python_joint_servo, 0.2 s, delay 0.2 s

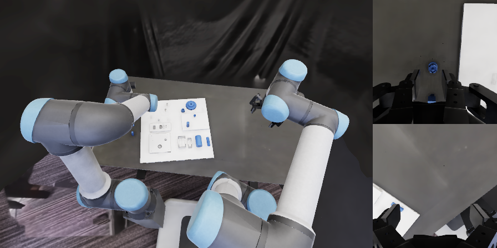R joints -204 -116 116 -90 -89 18, 334 -250 306, 0 2 -100, -68 -73 -1, 85. L joints -180 -77 123 -136 -90 -10, 470 381 57, 0 0 -100, 17 -99 0, 28. Camera -151 37 1080, 48 3 -87, 8 -100 1
right.servo_j([-3.564, -2.026, 2.030, -1.570, -1.556, 0.320])
right.gripper.move(0.085)
left.servo_j([-3.143, -1.338, 2.149, -2.382, -1.569, -0.175])
left.gripper.move(0.028)

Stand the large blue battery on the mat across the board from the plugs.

left.servo_j([-2.977, -1.595, 2.151, -2.130, -1.570, -0.010])
